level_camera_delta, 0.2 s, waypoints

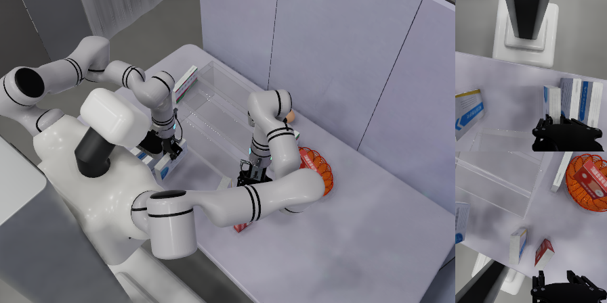R 60 1124 567, -10 98 -17, 95 5 -30, 48. L -180 1196 733, -3 100 4, -82 -5 57, 19. Camera 1315, 0 85 53, 100 1 0

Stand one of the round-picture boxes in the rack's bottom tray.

R500500500500500500501 L512490505502518500494
